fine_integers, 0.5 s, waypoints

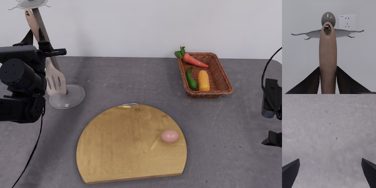R 292 -390 173, 20 14 -97, 92 -36 14, 88. L 510 267 326, 89 17 41, 18 -98 0, 23. Camera -35 -59 622, 71 2 -71, 3 -100 0
29211,-39036,17279,-25644,-17717,-3817,8780,51016,26693,32550,-16144,-1536,-25116,2254

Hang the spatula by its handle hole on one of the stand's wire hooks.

29243,-39125,17296,-25556,-17777,-3829,8780,51012,26697,32693,-16047,-1618,-25192,4784
